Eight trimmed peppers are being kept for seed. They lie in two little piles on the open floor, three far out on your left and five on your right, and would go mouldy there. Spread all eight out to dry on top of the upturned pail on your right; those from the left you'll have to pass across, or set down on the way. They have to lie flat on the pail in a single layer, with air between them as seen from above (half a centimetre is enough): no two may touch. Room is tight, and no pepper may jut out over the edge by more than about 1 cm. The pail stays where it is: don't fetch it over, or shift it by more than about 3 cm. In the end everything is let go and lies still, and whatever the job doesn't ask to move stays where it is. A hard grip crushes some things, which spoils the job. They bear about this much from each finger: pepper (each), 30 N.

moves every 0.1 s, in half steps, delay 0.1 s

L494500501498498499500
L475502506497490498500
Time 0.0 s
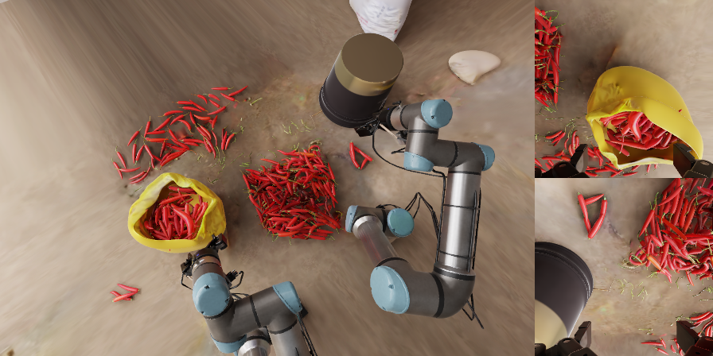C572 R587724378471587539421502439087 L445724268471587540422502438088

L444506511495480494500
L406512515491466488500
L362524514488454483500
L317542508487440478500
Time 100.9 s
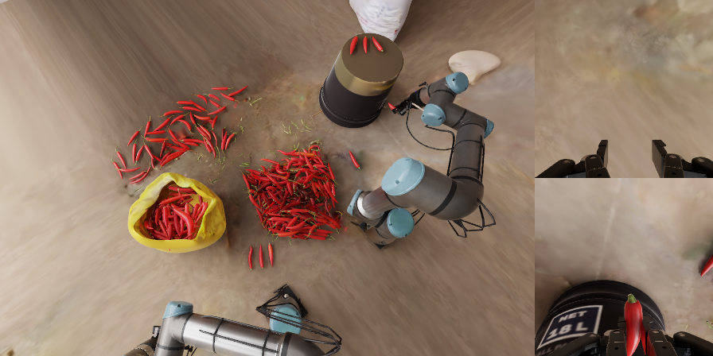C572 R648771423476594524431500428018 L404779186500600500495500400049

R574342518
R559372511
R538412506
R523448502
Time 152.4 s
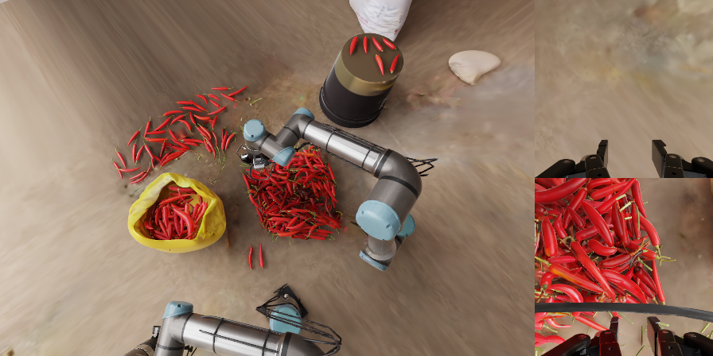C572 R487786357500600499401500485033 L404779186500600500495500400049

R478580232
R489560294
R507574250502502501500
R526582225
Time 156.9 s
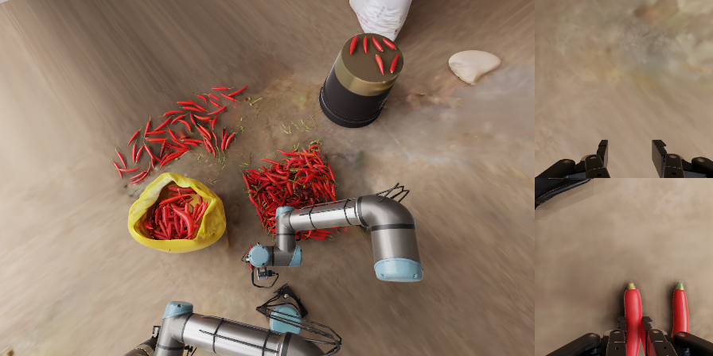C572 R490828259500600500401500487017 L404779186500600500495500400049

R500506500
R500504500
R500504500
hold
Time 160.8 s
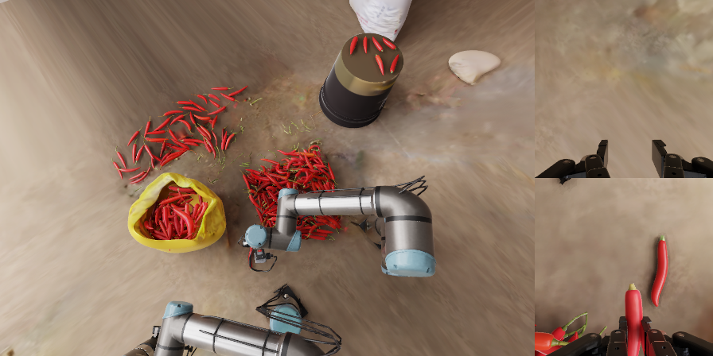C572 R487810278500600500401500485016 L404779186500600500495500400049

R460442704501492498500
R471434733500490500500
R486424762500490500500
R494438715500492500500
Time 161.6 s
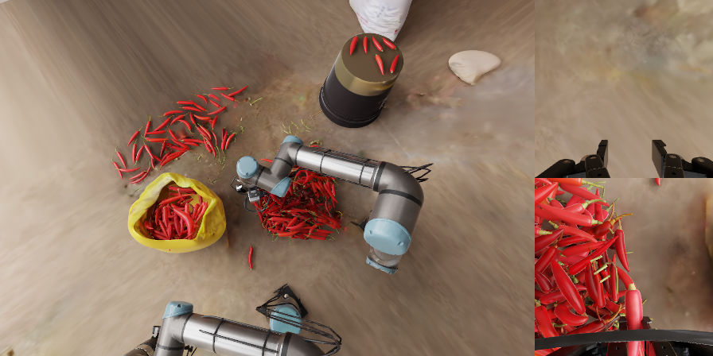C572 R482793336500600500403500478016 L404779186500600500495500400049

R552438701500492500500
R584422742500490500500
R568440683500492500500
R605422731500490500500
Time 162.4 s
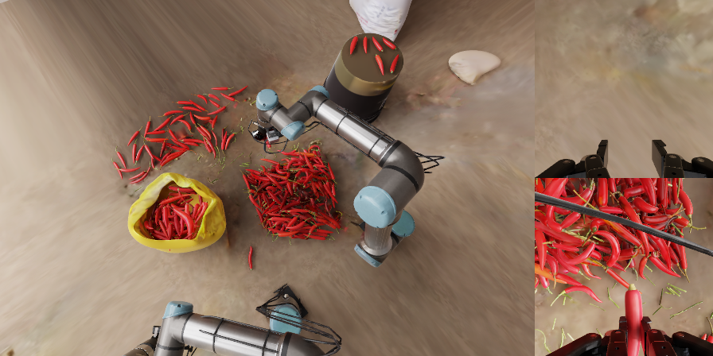C572 R500775388500600500404500471016 L404779186500600500495500400049

R618440656500492500500
R664422688500490500500
R629442641500492500500
R676424669500492500500
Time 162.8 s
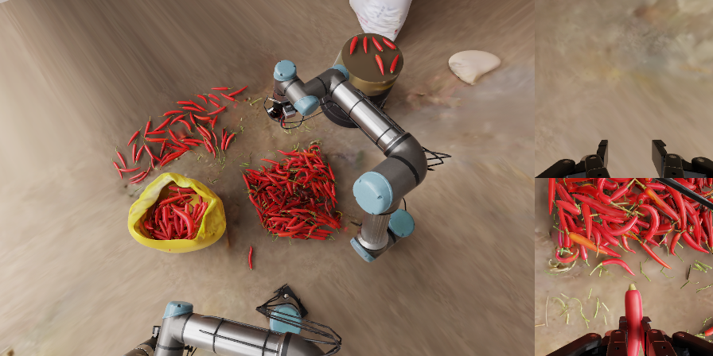C572 R516766410500600500406500467016 L404779186500600500495500400049

R720410684500490500500
R686426649498492499500
R722416654498490499500
R665440606498492499500
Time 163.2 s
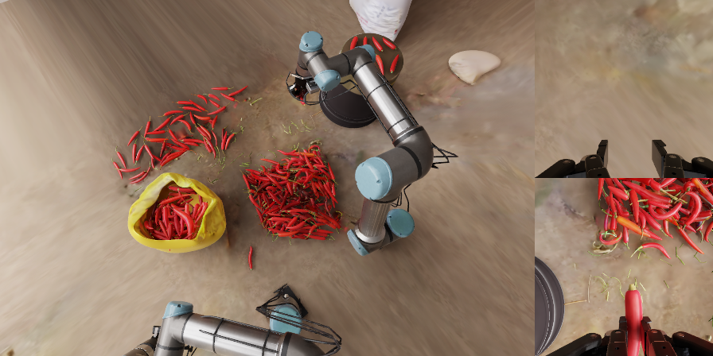C572 R538756430500600500407500464016 L404779186500600500495500400049

R699430611500492500500
R727422607500490500500
R687436584500492500500
R707432580500492500500
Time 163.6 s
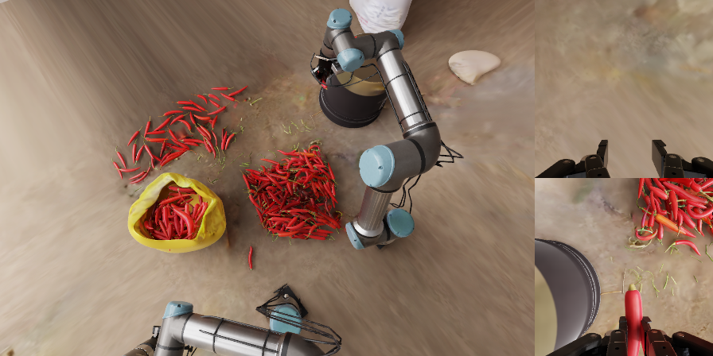C572 R562748444500600500408500460016 L404779186500600500495500400049

R713432569498492499500
R722430561498492499500
R717432550498492499500
R695440536500492500500
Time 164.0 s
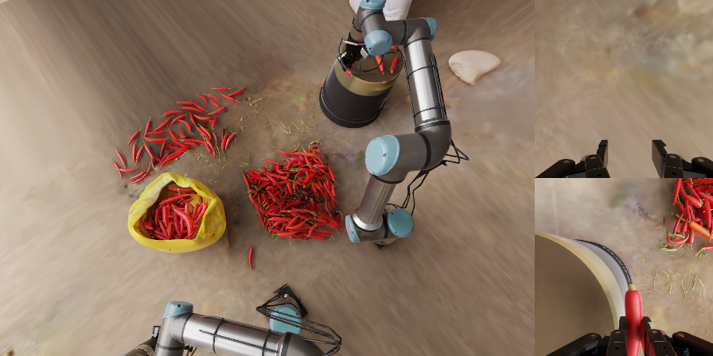C572 R587739453500600500410500457016 L404779186500600500495500400049

R661450525500494500500
R618464516
R576478509
R544490505
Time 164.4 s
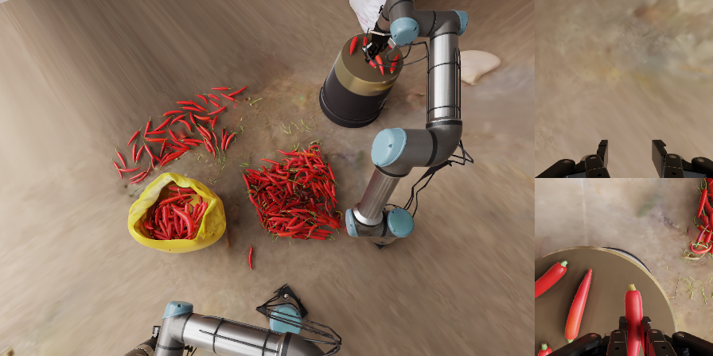C572 R607732457500600500411500455016 L404779186500600500495500400049

R520496503
R509500502
R504502501
hold
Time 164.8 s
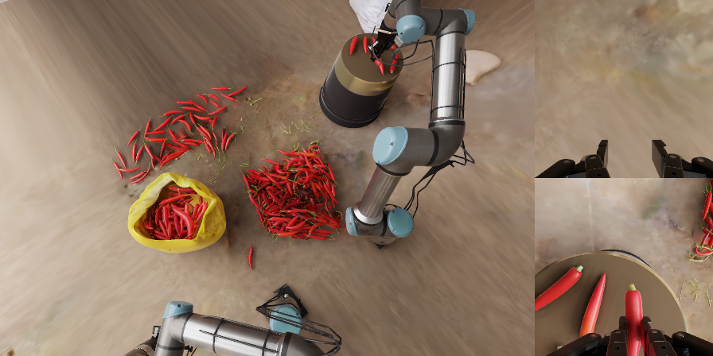C572 R611731457500600500411500455016 L404779186500600500495500400049

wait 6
R499510502
R499520502500498500500
R498532503
R499538502500496500500
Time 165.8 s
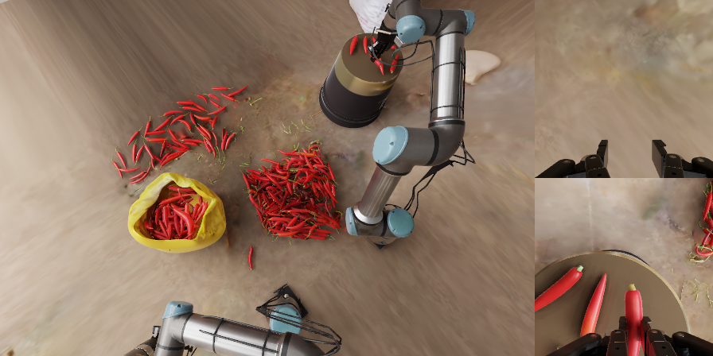C572 R611733457500600500411500454016 L404779186500600500495500400049

R499540502
R497540500
R498542499
R498542499
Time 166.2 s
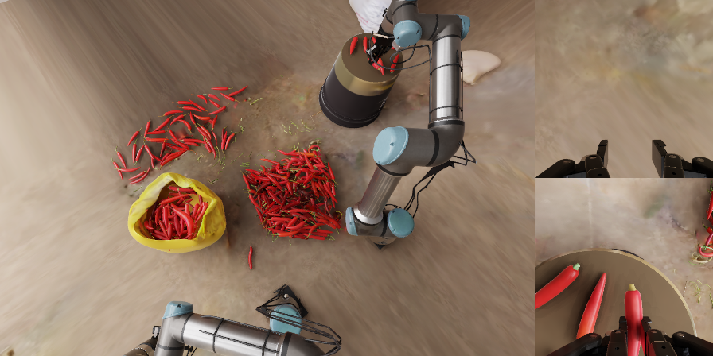C572 R611738458500600500412500453016 L404779186500600500495500400049

R498542499
R498542499
R498536499
R498530499
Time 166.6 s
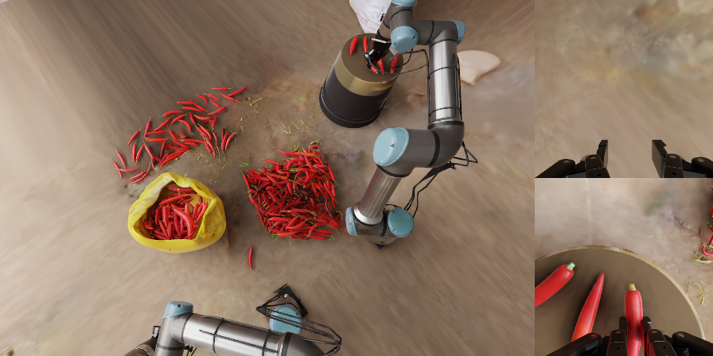C572 R611743458500600500412500453016 L404779186500600500495500400049

R498520499501500498508
R498512499501500498508
R498506499501500498508
R498500499500500500508
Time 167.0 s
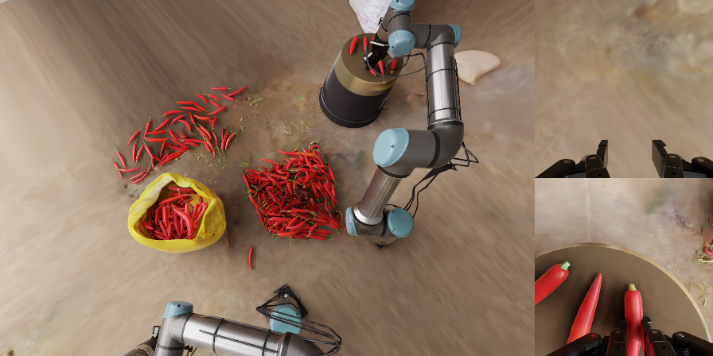C572 R611747458500600500412500453020 L404779186500600500495500400049

hold
hold
hold
hold
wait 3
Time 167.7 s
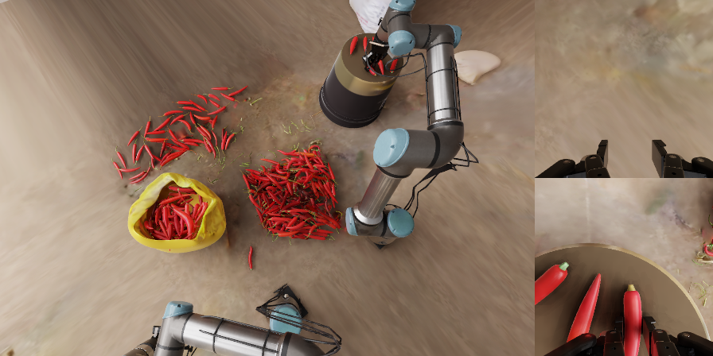C572 R611746458500600500412500453024 L404779186500600500495500400049

R500490500
R500480500
R500470500
R500464500
R502462501
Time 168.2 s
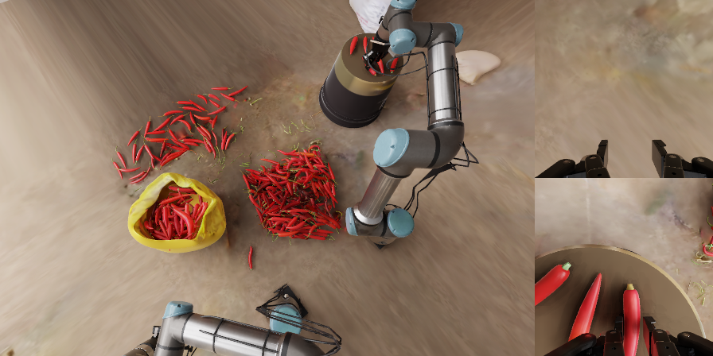C572 R611744458500600500412500453024 L404779186500600500495500400049

R502462501
R502462501500500500507
R502462501500500500507
R502462501500500500507
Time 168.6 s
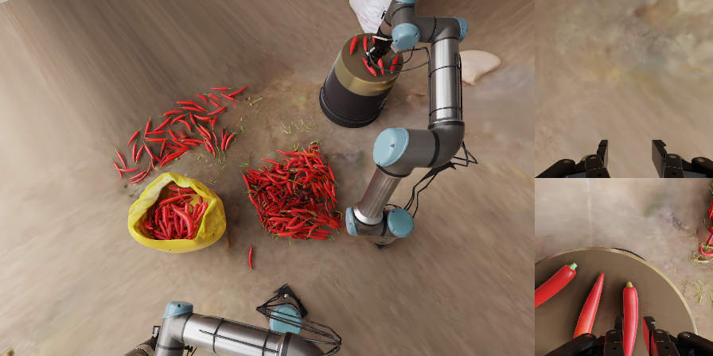C572 R611738458500600500412500453024 L404779186500600500495500400049

R502462501500500500507
R502460501
R502460501
R502472501
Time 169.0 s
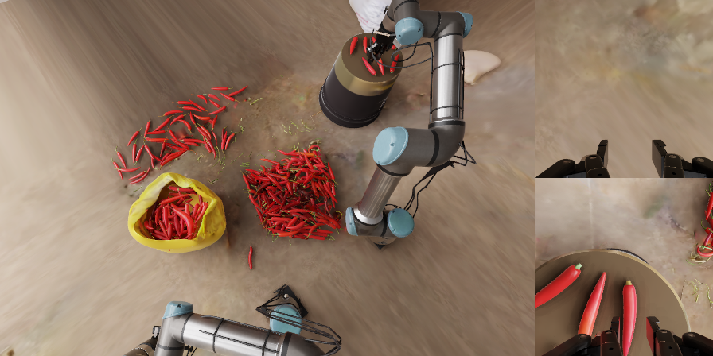C572 R611733458500600501412500453031 L404779186500600500495500400049

R502482501
R502494501
hold
R502504501
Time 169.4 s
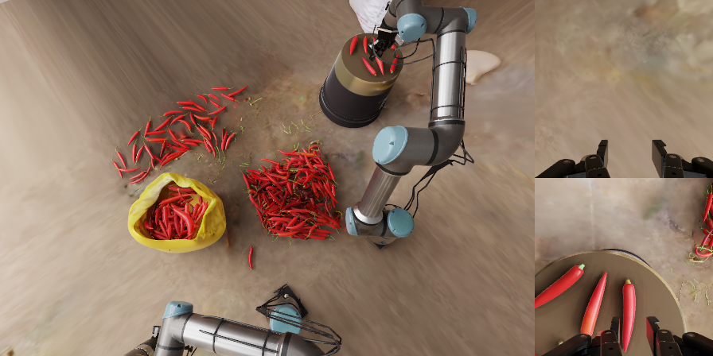C572 R611730457500600501412500453031 L404779186500600500495500400049

R502504501
R502504501
R502504501
hold
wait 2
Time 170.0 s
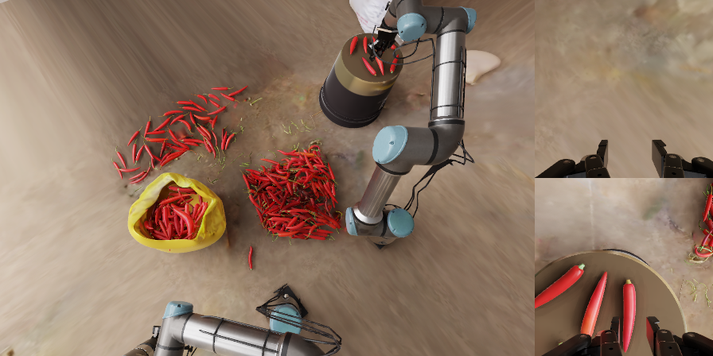C572 R611730458500600500412500453031 L404779186500600500495500400049

hold
R494502501
R476508499
R446516495500504500500
R411528489
R373542480500508500500
R334554468500512500500
R299564452500514500500
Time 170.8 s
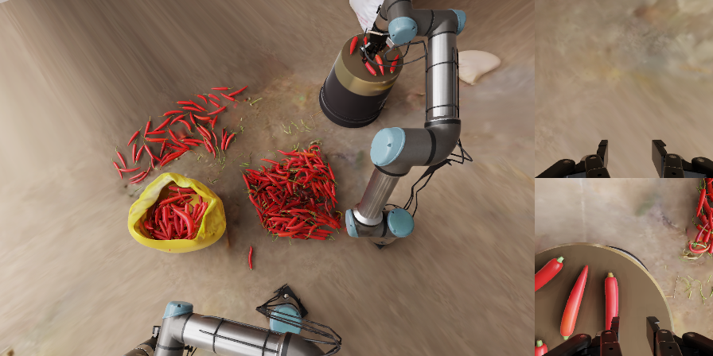C572 R602734457500600500411500455031 L404779186500600500495500400049

R266574432500516500500
R313558440500512500500
R294566421500514500500
R277576398501516498500
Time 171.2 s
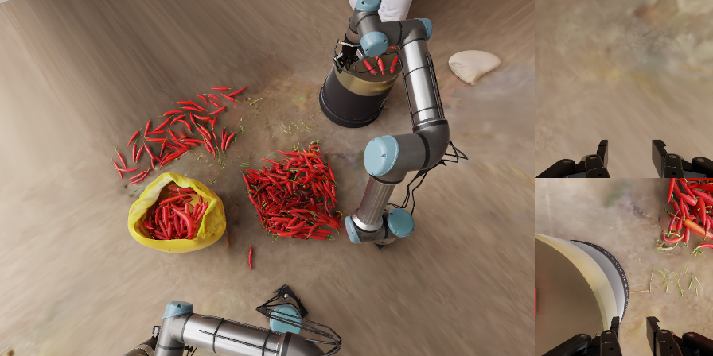C572 R577742451500600500408500460031 L404779186500600500495500400049

R319562412501512498500
R293574383501516498500
R274584351500518500500
R319568375502514501500
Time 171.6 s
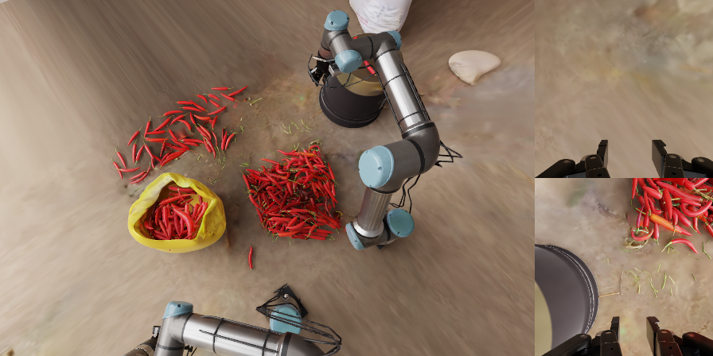C572 R553751440500600500406500466031 L404779186500600500495500400049

R298582339502516501500
R353560375502512501500
R329574335500516500500
R311588292500518500500
